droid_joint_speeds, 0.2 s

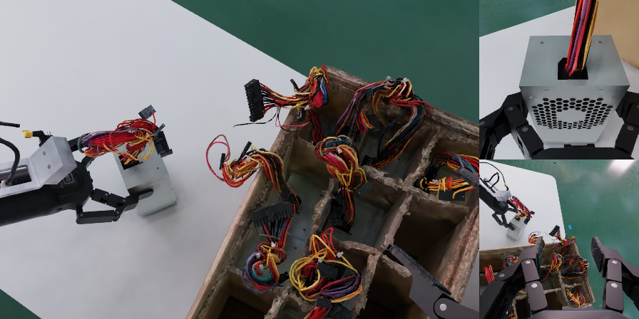R joints 159 -36 -83 74 -42 -84 32, 401 -55 647, 30 79 -54, 92 -9 39, 55. L joints -25 40 38 -43 -2 52 53, 425 298 103, 79 -45 -41, -49 -87 1, 84. Camera 255 -17 999, 28 21 -94, 59 -80 0

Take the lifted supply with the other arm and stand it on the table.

[0.00, 0.00, -0.01, 0.00, 0.00, 0.00, 0.00, 0.41, -0.05, 0.05, 0.02, 0.11, 0.02, 0.06, 0.00, 0.55]
